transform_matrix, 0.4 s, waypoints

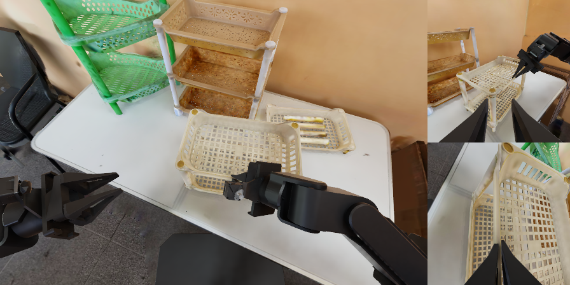R 367 -24 168, 48 59 -65, 86 -15 49, 3. L 321 205 261, 44 -90 -4, -90 -44 0, 28. Base. Camera 219 26 586, 50 0 -87, 0 -100 0
right matrix: -0.190 0.856 0.482 0.367 0.795 -0.154 0.587 -0.024 0.577 0.494 -0.651 0.168; gripper: 0.003
left matrix: 0.017 -0.900 0.436 0.321 -0.039 -0.436 -0.899 0.205 0.999 -0.002 -0.042 0.261; gripper: 0.028
base: 0.000 0.000 0.000

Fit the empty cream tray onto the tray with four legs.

right matrix: -0.181 0.861 0.475 0.370 0.803 -0.149 0.577 -0.024 0.567 0.486 -0.665 0.164; gripper: 0.000
left matrix: 0.017 -0.900 0.436 0.321 -0.040 -0.437 -0.899 0.205 0.999 -0.002 -0.043 0.261; gripper: 0.029
